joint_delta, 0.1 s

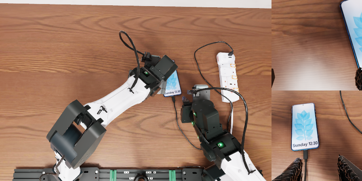R joints 26 49 23 -14 16 13, 267 -172 125, 78 7 -63, 8 -100 0, 38. L joints -46 111 81 -40 -18 -32, 351 -17 88, 45 0 -89, -14 -99 -7, 90. Camera 29 37 898, 33 -2 -94, 1 -100 2

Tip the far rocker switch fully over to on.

R500500500500500500499 L503463491501473493501
